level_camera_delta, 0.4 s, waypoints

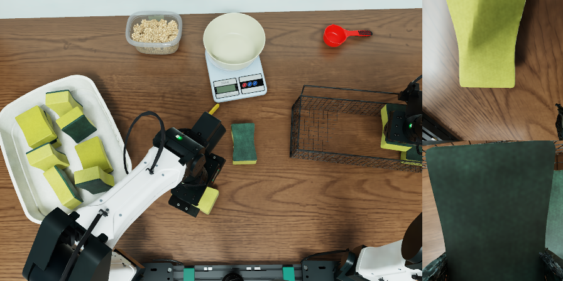R 415 809 315, 5 94 33, 99 1 -17, 50. L -50 813 175, 15 98 -9, 46 1 89, 90. Camera 915, -4 94 34, 100 4 0

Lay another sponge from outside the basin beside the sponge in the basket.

R501542499500500499496 L503536494500500500501
